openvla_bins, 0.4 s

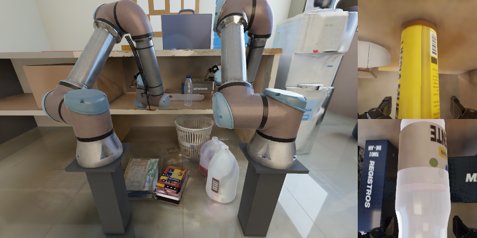R 297 -296 1137, 20 -19 96, -98 -6 19, 88. L -239 -242 1152, -14 -8 99, -99 8 -13, 87. Camera 333, -1 -92 -38

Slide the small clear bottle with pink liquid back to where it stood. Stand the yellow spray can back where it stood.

128 128 129 129 128 128 139 128 128 128 126 128 128 139
